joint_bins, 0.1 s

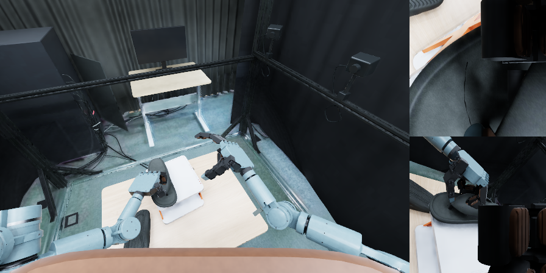R joints 124 -90 23 55 -105 -38 -3, 461 -2 475, -14 74 -65, -99 -15 5, 137, tips -79 -44 123, -121 -197 98, -96 -210 93, -14 -82 62, 5 -92 53. L joints -121 -84 -12 45 79 -47 32, 503 194 225, -9 -32 -94, 97 20 -16, 15, tips -67 77 103, -69 107 104, -42 104 95, -12 82 60, 8 92 53. Torso joints 263. Base. Camera 59 -2 978, 73 0 -68, 0 -100 -1

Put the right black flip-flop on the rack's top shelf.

128 128 128 128 128 128 128 242 128 128 128 128 128 128 128 128 128 128 128 128 128 128 128 128 127 128 126 129 128 127 0 128 128 128 128 128 128 128 128 128 128 128 128 128 128 128 128 128 128 128
